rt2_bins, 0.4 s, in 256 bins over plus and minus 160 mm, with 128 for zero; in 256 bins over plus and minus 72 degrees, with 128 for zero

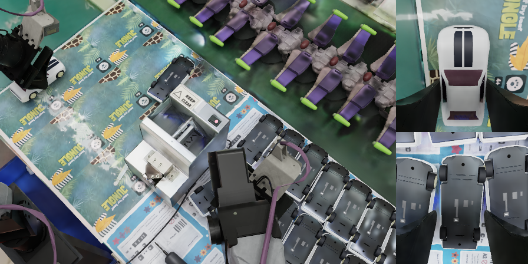R 320 26 47, 51 1 -86, 3 -100 0, 61. L 234 577 29, 45 -2 -89, 0 -100 2, 52. Camera 150 -3 758, 29 27 -92, 68 -74 0

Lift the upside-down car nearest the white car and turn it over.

0 129 127 126 127 129 128 76 128 128 128 128 128 128 147
